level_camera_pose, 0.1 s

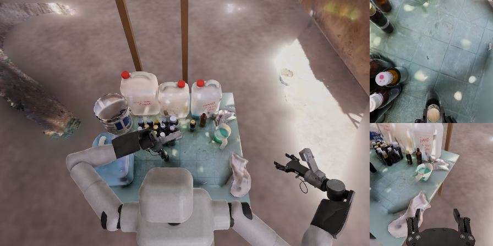R 479 998 352, -43 58 69, 85 2 52, 70. L -129 1177 453, 21 97 8, 37 0 -93, 27. Camera 1298, -1 87 49, 100 1 0
R620750338457558569585502552070 L468794363521597508537500407027

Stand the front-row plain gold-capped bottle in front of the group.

L472794360521597509536500407000
